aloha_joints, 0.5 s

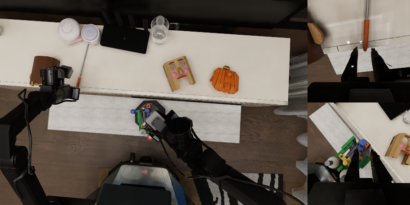R joints 48 93 -68 -2 -11 -18, 371 -32 220, 48 59 -65, 77 -64 -1, 21. L joints 2 114 -84 17 -3 9, 456 333 20, 25 -3 -97, -14 -99 0, 28. Camera 384 -34 870, 5 1 -100, 8 -100 -1
[0.028, 1.990, -1.471, 0.301, -0.049, 0.154, 0.29, 0.830, 1.618, -1.179, -0.034, -0.186, -0.311, 0.22]

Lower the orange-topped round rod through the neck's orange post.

[0.019, 2.015, -1.471, 0.273, -0.045, 0.157, 0.00, 0.830, 1.618, -1.179, -0.034, -0.186, -0.311, 0.22]
